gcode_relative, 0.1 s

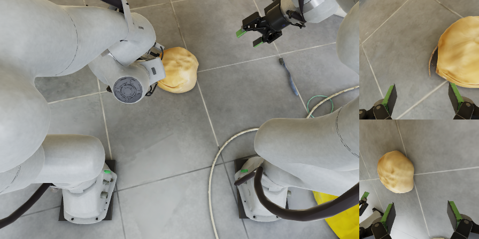R 470 -254 182, 0 57 -82, -1 -82 -57, 87. L 387 128 142, 69 2 -72, -31 -90 -32, 87. Camera -118 23 920, 35 -4 -94, -1 -100 4

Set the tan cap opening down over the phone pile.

T1 G91 G1 X0.0 Y0.0 Z0.0 A0.0 B0.0 C0.0 S87.4
T2 G91 G1 X0.0 Y0.0 Z0.0 A0.0 B0.0 C0.0 S87.6
